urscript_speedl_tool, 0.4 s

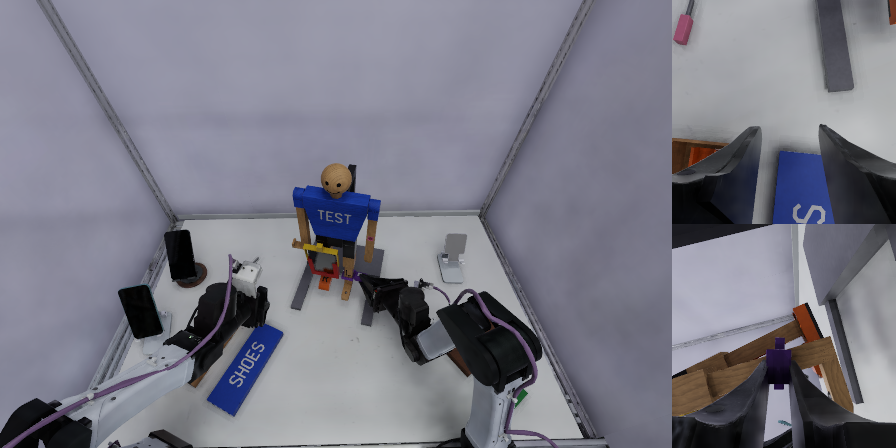R 80 735 494, -37 20 91, -8 97 -25, 15. L -202 719 416, 26 47 84, 95 2 -30, 41. Camera 836, 0 72 69, 100 0 0

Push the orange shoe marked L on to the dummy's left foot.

speedl(in_tool([-0.015, 0.003, -0.020, -0.10, 0.01, 0.07]), a=5) # right
rq_move(255) # right
speedl(in_tool([-0.064, -0.119, -0.054, -0.07, -0.22, 0.02]), a=5) # left
rq_move(138) # left
